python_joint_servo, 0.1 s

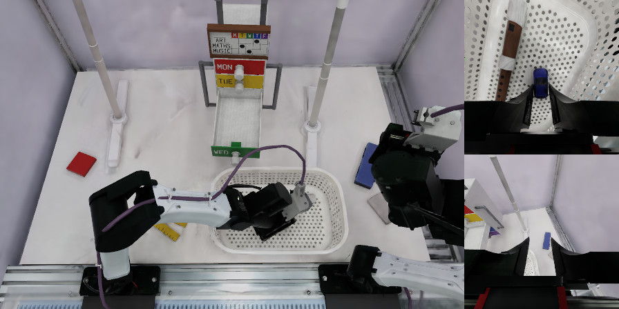R joints 63 42 76 -69 77 34, 183 -305 392, 95 -28 -13, -28 -96 0, 47. L joints -71 105 61 -9 -1 -2, 139 -95 32, 20 -55 -81, -93 -36 1, 32. Camera -175 0 944, 51 2 -86, 0 -100 -2
right.servo_j([1.107, 0.726, 1.330, -1.207, 1.343, 0.589])
right.gripper.move(0.047)
left.servo_j([-1.246, 1.841, 1.064, -0.161, -0.021, -0.033])
left.gripper.move(0.032)

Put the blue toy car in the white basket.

right.gripper.move(0.048)
left.servo_j([-1.253, 1.846, 1.040, -0.033, -0.026, -0.014])
left.gripper.move(0.000)
